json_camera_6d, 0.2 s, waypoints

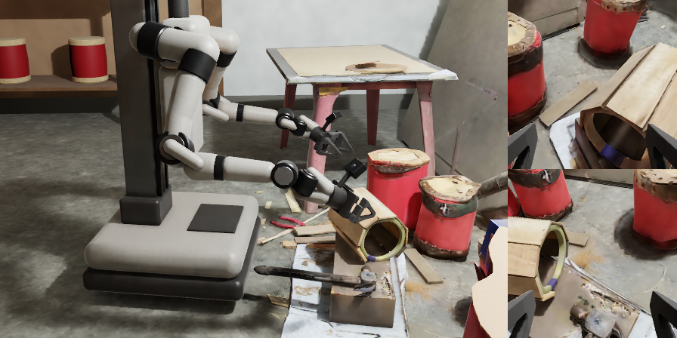R 286 100 1452, 78 28 56, 44 40 -80, 79. L 311 -57 1892, 70 54 -46, -64 20 -74, 75. Base. Camera 957, 0 -94 -34
{"right": {"position": [0.286, 0.100, 1.452], "rotation": [0.453, -0.872, -0.186, 0.439, 0.400, -0.805], "gripper": 0.079}, "left": {"position": [0.311, -0.057, 1.892], "rotation": [0.310, -0.818, -0.485, -0.638, 0.199, -0.744], "gripper": 0.075}, "base": [0.000, 0.000, 0.000]}

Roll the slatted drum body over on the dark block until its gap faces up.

{"right": {"position": [0.277, 0.092, 1.461], "rotation": [0.414, -0.888, -0.201, 0.534, 0.416, -0.736], "gripper": 0.073}, "left": {"position": [0.295, -0.060, 1.885], "rotation": [0.264, -0.847, -0.462, -0.716, 0.149, -0.682], "gripper": 0.072}, "base": [0.000, 0.000, 0.000]}
